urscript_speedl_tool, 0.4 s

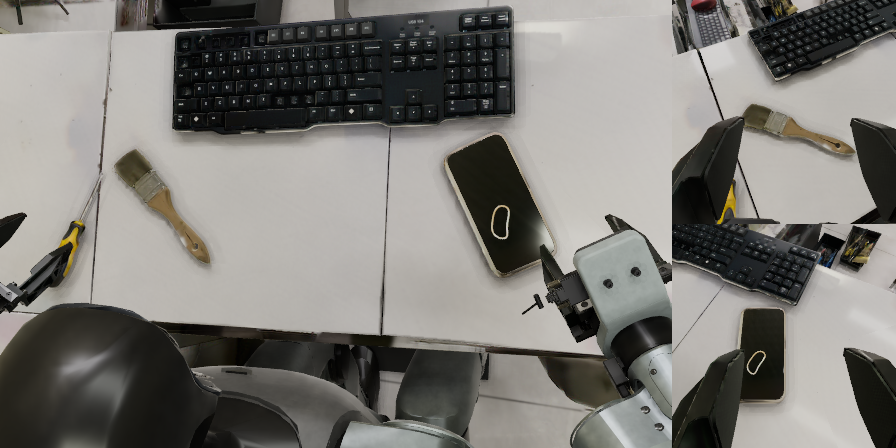R 68 635 29, -33 61 72, 91 2 41, 54. L -474 649 41, 42 58 70, 87 -3 -50, 62. Camera 848, -23 97 7, 97 23 0

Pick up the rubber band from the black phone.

speedl(in_tool([-0.018, -0.011, 0.036, 0.10, -0.20, -0.22]), a=5) # right
rq_move(86) # right
speedl(in_tool([-0.015, -0.009, 0.039, -0.24, -0.14, 0.38]), a=5) # left
rq_move(65) # left
